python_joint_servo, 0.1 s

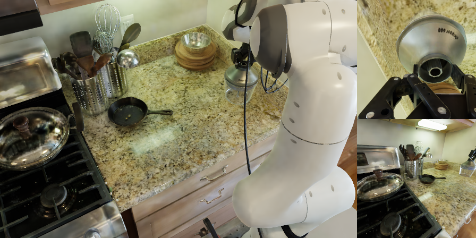R joints -17 9 -13 -122 14 146 -31, 551 -304 170, 27 -5 -96, 17 98 0, 57. Camera -168 362 859, 61 -32 -72, -47 -88 0
arm.servo_j([-0.300, 0.158, -0.227, -2.125, 0.237, 2.544, -0.536])
arm.gripper.move(0.057)

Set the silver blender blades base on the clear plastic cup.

arm.servo_j([-0.301, 0.161, -0.226, -2.123, 0.238, 2.544, -0.537])
arm.gripper.move(0.022)
